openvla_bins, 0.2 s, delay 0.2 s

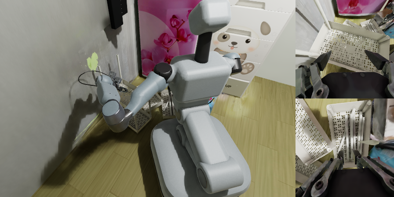R 226 -30 1546, 0 60 80, 100 -1 1, 24. L -205 -66 1279, 22 11 97, 94 26 -24, 101. Camera 1299, 0 -67 -74

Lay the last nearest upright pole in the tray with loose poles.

128 128 128 128 128 127 61 128 128 128 128 128 128 255
